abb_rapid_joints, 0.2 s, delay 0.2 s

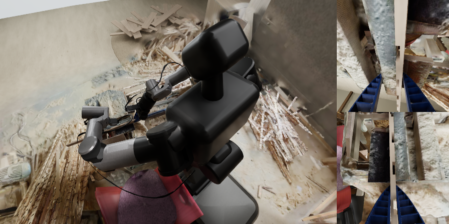R joints -70 -19 79 -72 116 -39 90, 391 148 49, 18 54 -82, 95 -32 0, 9. L joints -50 59 -55 -76 -127 -66 -15, 479 371 56, 25 19 -95, -93 31 -19, 39. Camera -149 340 1017, 39 -35 -85, -67 -74 0
T_ROB_R: MoveAbsJ [-70.2,-19.3,78.7,-72.5,115.6,-39.4,90.0], vmax, fine, tool0;
T_ROB_R: g_MoveTo 9.4;
T_ROB_L: MoveAbsJ [-50.1,58.6,-54.6,-76.1,-126.8,-65.9,-15.3], vmax, fine, tool0;
T_ROB_L: g_MoveTo 38.8;

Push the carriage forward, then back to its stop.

T_ROB_R: MoveAbsJ [-70.3,-19.2,78.4,-71.1,114.0,-39.1,88.1], vmax, fine, tool0;
T_ROB_R: g_MoveTo 0.0;
T_ROB_L: MoveAbsJ [-50.8,57.6,-54.7,-74.4,-126.8,-65.9,-14.7], vmax, fine, tool0;
T_ROB_L: g_MoveTo 30.0;
